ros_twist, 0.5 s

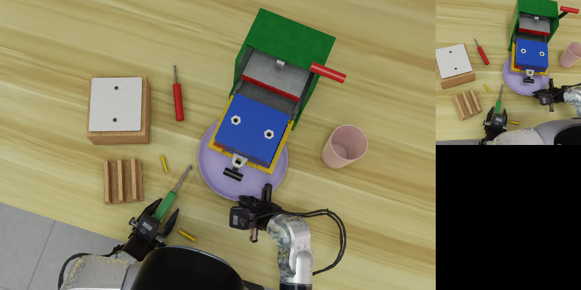R 219 -24 21, 29 60 -75, -83 -23 -50, 6. L 155 122 18, 91 -21 -35, 23 97 0, 38. Camera 73 -18 978, 25 8 -97, 31 -95 0

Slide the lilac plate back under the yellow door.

right_twist: {linear: {x: -0.001, y: -0.002, z: -0.001}, angular: {x: 0.01, y: -0.01, z: -0.01}}
right_gripper: {position: 0.024}
left_twist: {linear: {x: -0.010, y: 0.002, z: 0.014}, angular: {x: 0.00, y: 0.00, z: 0.00}}
left_gripper: {position: 0.038}
